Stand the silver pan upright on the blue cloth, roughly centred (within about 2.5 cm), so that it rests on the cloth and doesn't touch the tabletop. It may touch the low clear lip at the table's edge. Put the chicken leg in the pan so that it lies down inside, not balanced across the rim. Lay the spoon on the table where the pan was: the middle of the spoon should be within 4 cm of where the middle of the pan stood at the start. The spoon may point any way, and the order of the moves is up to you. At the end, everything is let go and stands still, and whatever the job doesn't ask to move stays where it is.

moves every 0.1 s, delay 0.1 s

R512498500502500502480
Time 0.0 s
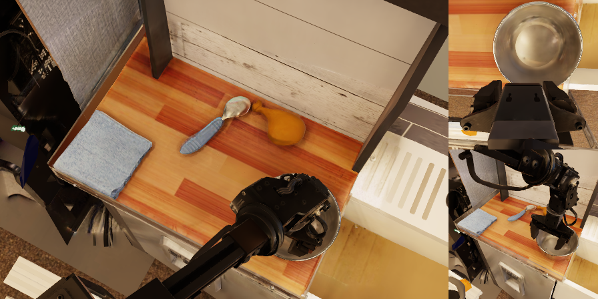C568 R516677292491600502412491546056

R523495498503501505480
R532497497504503507489
R536500496504503507500
R526502496502503506500
R525507497503503506500
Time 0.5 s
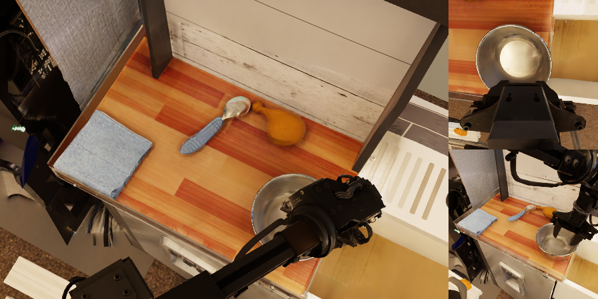C568 R528675293485599508411483543037

R530510499505502507500
R522510496502503506500
R505515498500503504500
R493522504
R492522504
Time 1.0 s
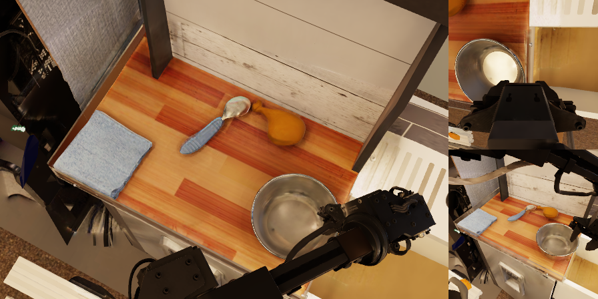C568 R537679293479597512414476544037

R491520502
R494514501
R495510500
R497506500500501501464
R497503500500500501464
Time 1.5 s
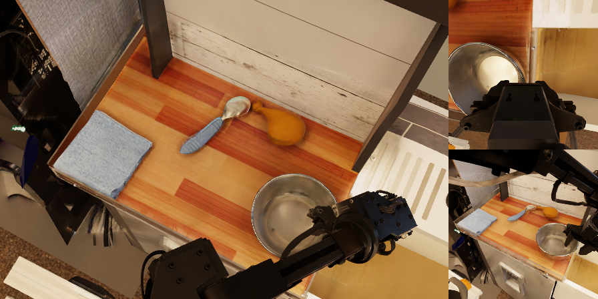C568 R535686294478597512414475544029

R498502500500501502479
R498502500
R498501499
R498501499
R498487501
R498473502
R494466504
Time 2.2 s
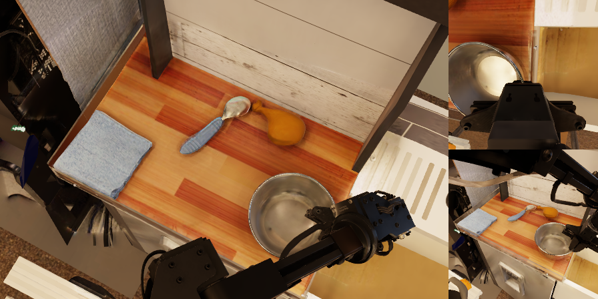C568 R534686294476596512414473543004

R492463506
R494476504
R499489502
R501496499
R502496499
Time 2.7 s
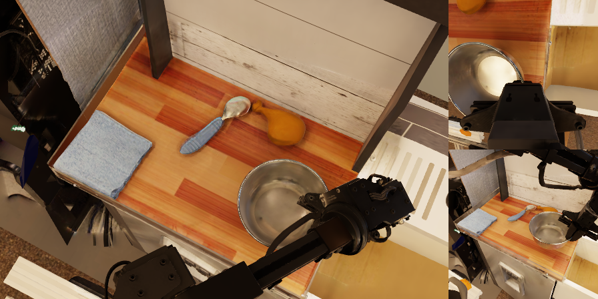C568 R531676295476596512414473543004

R501496499
R500497499
R501498499
R501498500
hold
hold
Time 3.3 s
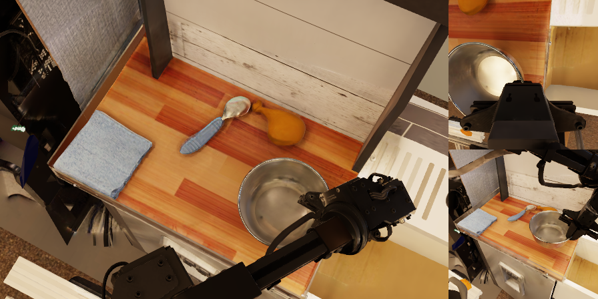C568 R531676295476596512414473543004

hold
R486500506500502500497
R472501511500504500497
R470501511
R470501512501501500497
R467501513501504500497
R463500513500503500497
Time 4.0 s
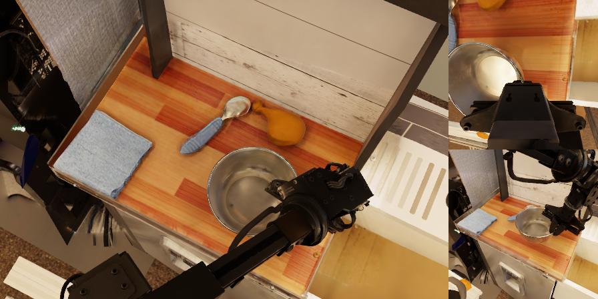C568 R519675299477596513417474549004

R476501509
R477501509501501500497
R470502511501504500497
R462501512500503501497
R475501508
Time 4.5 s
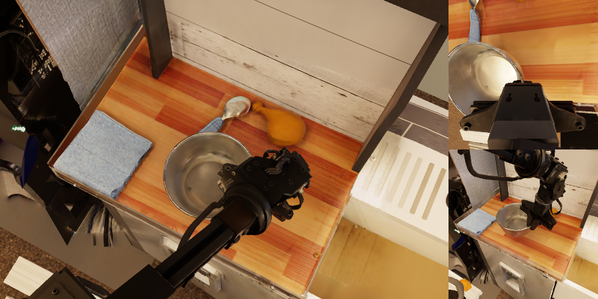C568 R505675304478597514420474555004

R476501508501501500497
R469502511501504500497
R462501513501502500497
R475501508
R476501507500501500497
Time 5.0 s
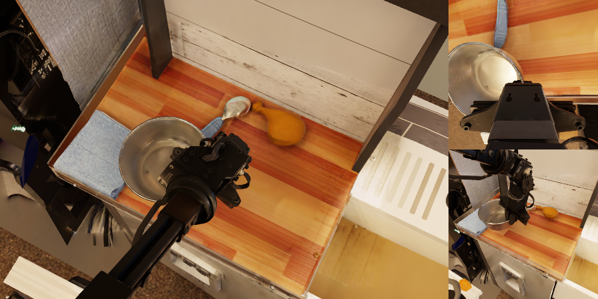C568 R491675308479597515423474558004

R470503510500505500497
R463503512500502500497
R465508510500500500497
R472511508501501499497
R477512505
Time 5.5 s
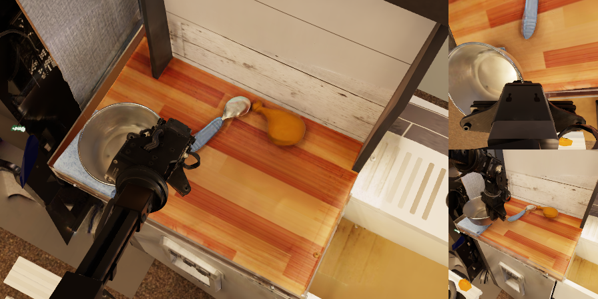C568 R477676313481596518428473564004

R482512503499500500497
R486510503
R490512501
R494513499499501500497
R496512499
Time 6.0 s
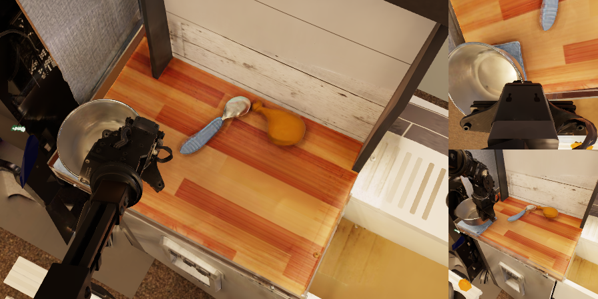C568 R470679315481596520429473565004

R496511499
R496511499
R496511499
R497509500
R497506499499500501521
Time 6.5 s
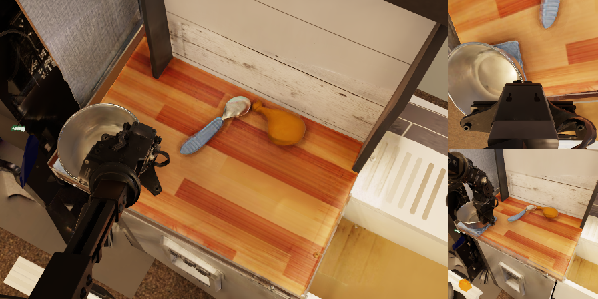C568 R469683315482596520429473566004

R498505499499501501521
R499504498499500500514
R499504498
R499504498
R499504498
R499503499
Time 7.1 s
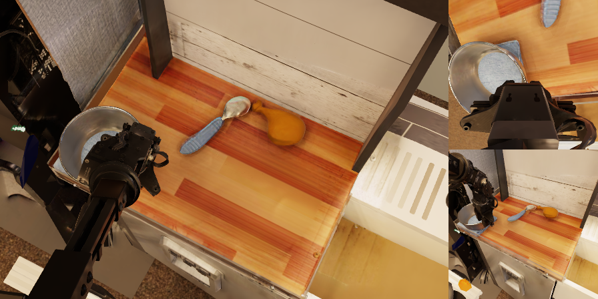C568 R469683315481596520430473566024

R499503499
hold
hold
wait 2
R504489499
R508478499
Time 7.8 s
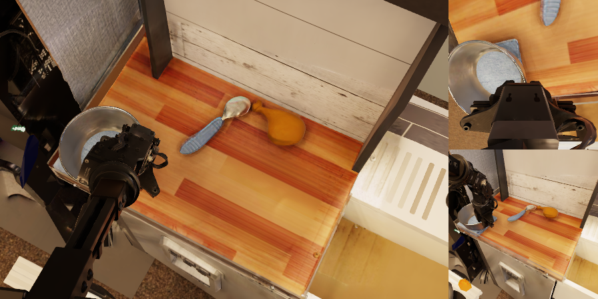C568 R468684315481596519430473566024

R518477505499501498522
R529478513499503495522
R532487518497504495512
R533494522496503495500
R532500521494503495500
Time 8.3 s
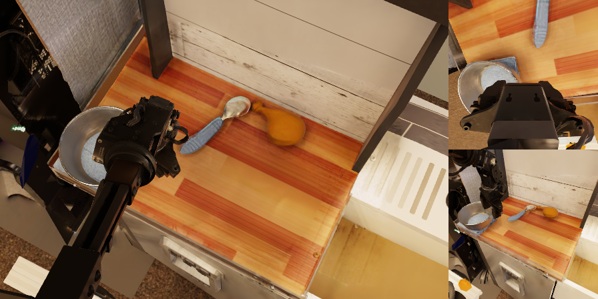C568 R477676320486598516430479568046

R532502521494504495500
R530502521495503496500
R528503518495503496500
R520502511497502497500
R515507507497502497500
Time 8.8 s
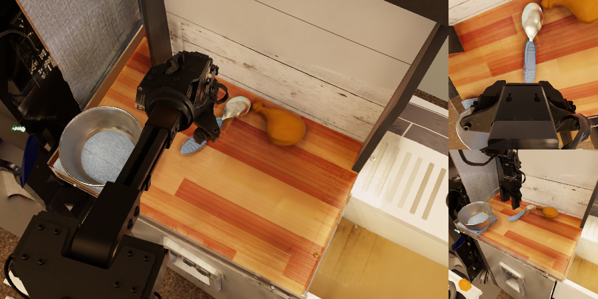C568 R490677331494600507431490572046

R513509506497501497500
R511509506497501498500
R511507505498502498500
R510505504498502498500
R509505503
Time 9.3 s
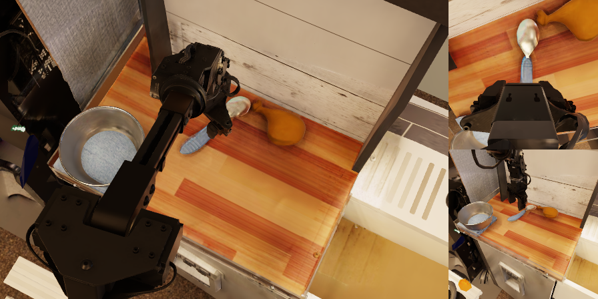C568 R494681334497600504432495573046

R508504503499501498500
R508504503
R508502504499501498500
R507502502
R506500500
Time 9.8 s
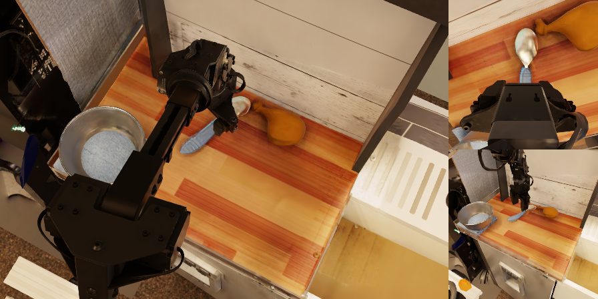C568 R496684335499600502432498574046

R505498500
R504498500
R505499499
R504499500
R503499500
hold
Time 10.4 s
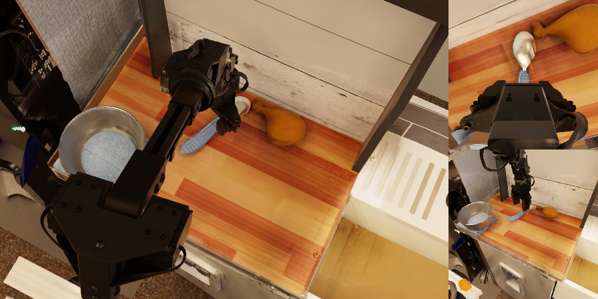C568 R497684336499600502433498574046

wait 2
R500511499
R499522500
R499524499
R499522497
R499515498
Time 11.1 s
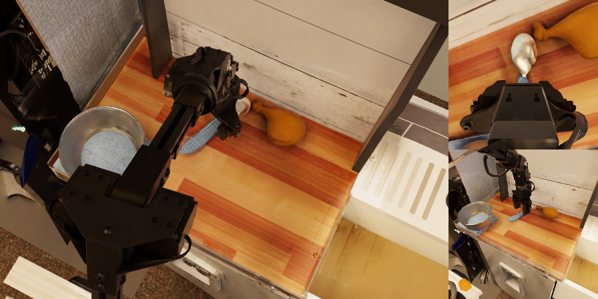C568 R497691336500600501433499574046

R499511498
R500506499500499500460
R500503499500499500460
R500501500500499500469
R500502499500500500482
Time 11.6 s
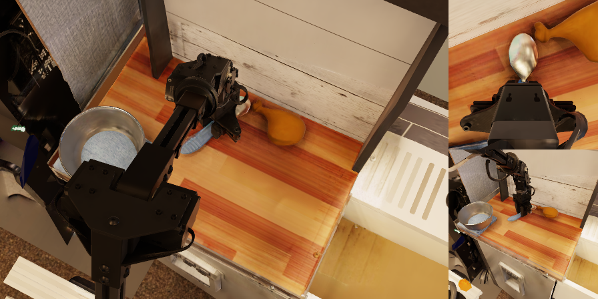C568 R497693336499600501433499574019

R500502499500500500482
R500501500500500500482
R501488499
R502476498
R505470494
R508468490
R507479493
R503491497
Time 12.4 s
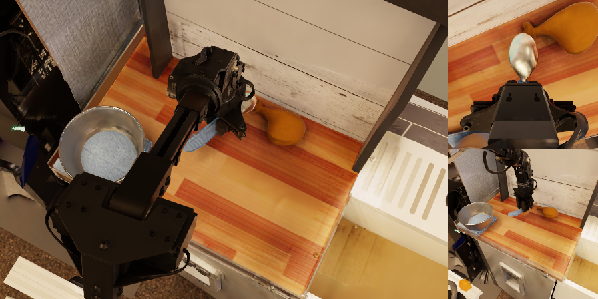C568 R500684333500600502435499576019

R499498499
R499497500
R499497500
R499497500
R500498500
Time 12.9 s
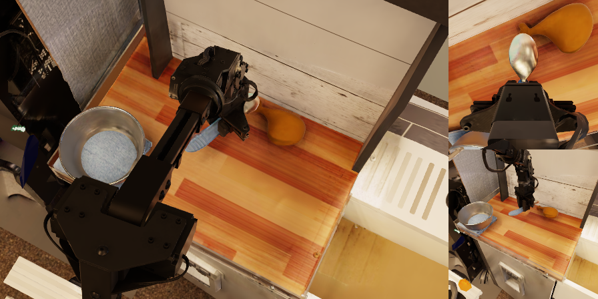C568 R500684333499600501435499576019

hold
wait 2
R509496489501502500490
R517493477500503499490
R516494479500504500490
R518497478501505500490
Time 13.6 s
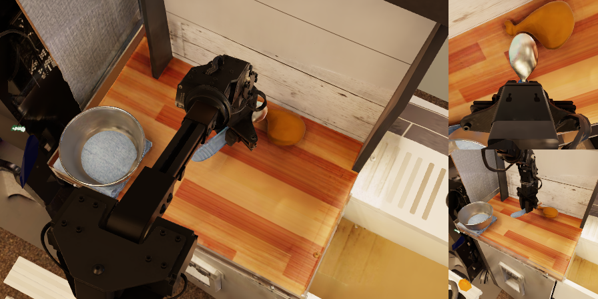C568 R504682328500600500436500577019

R519500473500505500490
R521500469500506500490
R523501469501507500490
R522503469501507500490
R521504469501507500490
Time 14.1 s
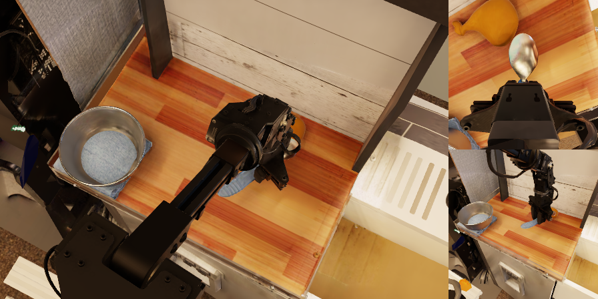C568 R513682314499600499441500581019

R518510473500506500490
R514515478500505500490
R510516482500504500490
R508515485500503501490
R507513487499503501490
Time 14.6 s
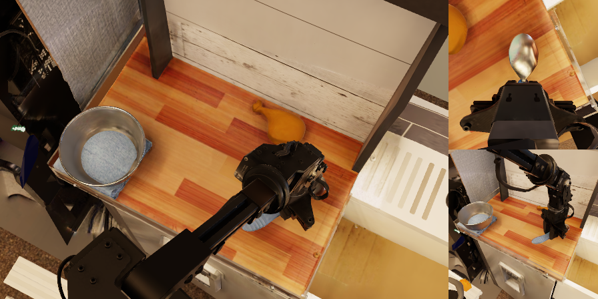C568 R521685303501600501447499585019

R504513492499503501490
R501513496
R500512497
R500511497
R500511497500502501490
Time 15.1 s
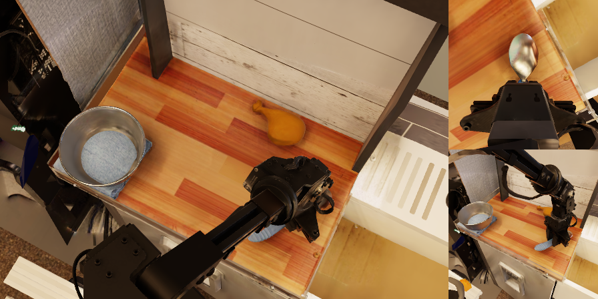C568 R523690301501600501449499586019

R501511497
R500510497
R500507498499501501519
R499505499499501500519
R499504499500502500515
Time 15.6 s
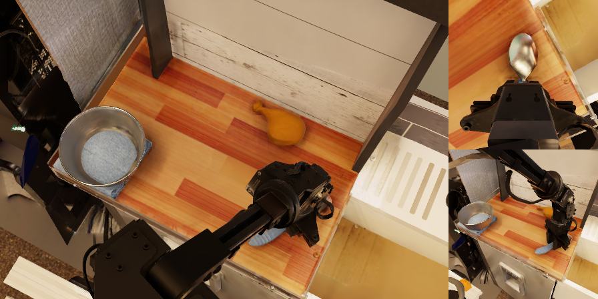C568 R523692300501600501449500586028

R499503499
R499503499
R499503499
R499503499
R499502500
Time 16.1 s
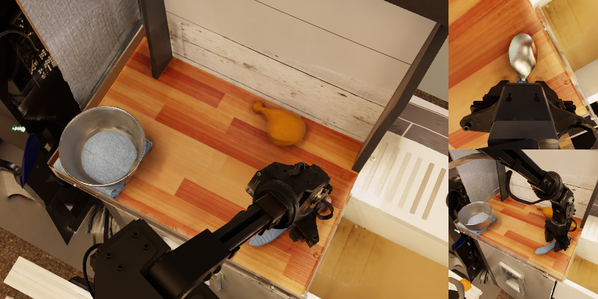C568 R523693300501600501449500586036

hold
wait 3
R501487502500501500500
R502475503501502500500
R501472507504510500520
R500469513507517498520
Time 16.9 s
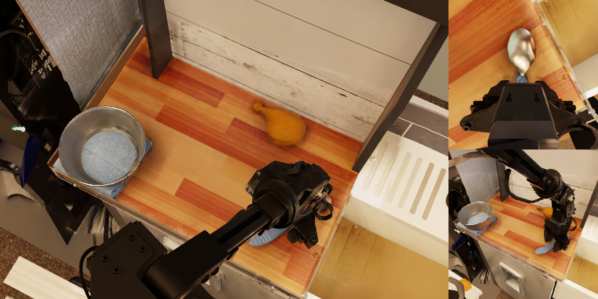C568 R523688300500600501454499589046

R497475519507519499511
R496480523507518499500
R494486528507517499500
R495491530507517500500
R495496530507517500500
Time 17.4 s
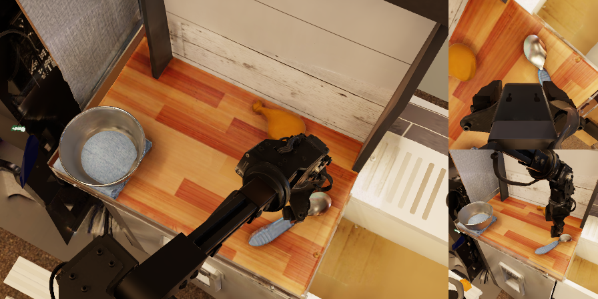C568 R522681309502599510486490598056

R494498528507517499500
R494500528506516500500
R495500528506516500500
R496500527506515499500
R495500522505512500500
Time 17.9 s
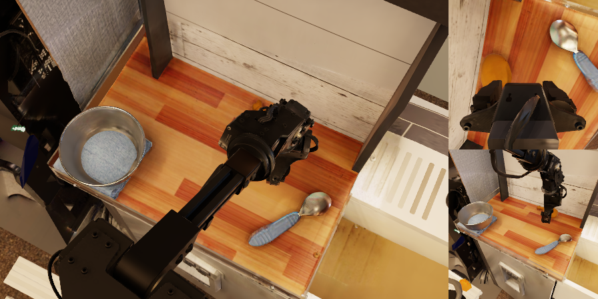C568 R519680323507598521523478595056

R496500518504509500500
R499500511502505499500
R499501509502504499500
R499502509502505499500
R499502510502505499500
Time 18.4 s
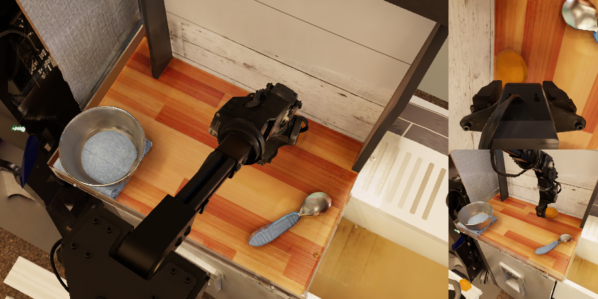C568 R518680328510597524534474590056

R499500510502505499500
R500500509502504500500
R499501510502504499500
R500501508502504499500
R498499505
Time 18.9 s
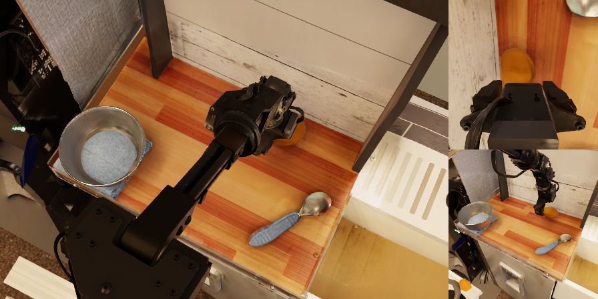C568 R518682332513596525543472586056

R500498503
R500499503
R501498503
R500499502
hold
hold
